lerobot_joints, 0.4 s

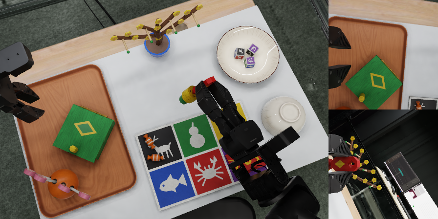R joints 14 -36 44 -104 -47 -33 -3, 401 -61 166, 86 50 0, 43 -74 -52, 28. L joints -69 84 -82 -121 31 55 -48, 365 348 138, 7 -16 -98, -91 -42 0, 32. Camera 150 39 877, 26 0 -96, -1 -100 0
{"right_j1.pos": 13.9, "right_j2.pos": -36.3, "right_j3.pos": 43.8, "right_j4.pos": -104.5, "right_j5.pos": -46.7, "right_j6.pos": -32.6, "right_j7.pos": -3.0, "right_grip.pos": 26, "left_j1.pos": -69.2, "left_j2.pos": 84.0, "left_j3.pos": -82.2, "left_j4.pos": -121.5, "left_j5.pos": 30.8, "left_j6.pos": 55.3, "left_j7.pos": -47.6, "left_grip.pos": 30}

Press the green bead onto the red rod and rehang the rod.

{"right_j1.pos": 8.0, "right_j2.pos": -32.8, "right_j3.pos": 44.1, "right_j4.pos": -101.2, "right_j5.pos": -36.9, "right_j6.pos": -25.8, "right_j7.pos": -10.6, "right_grip.pos": 0, "left_j1.pos": -69.0, "left_j2.pos": 84.2, "left_j3.pos": -82.4, "left_j4.pos": -121.0, "left_j5.pos": 30.5, "left_j6.pos": 54.8, "left_j7.pos": -47.8, "left_grip.pos": 29}
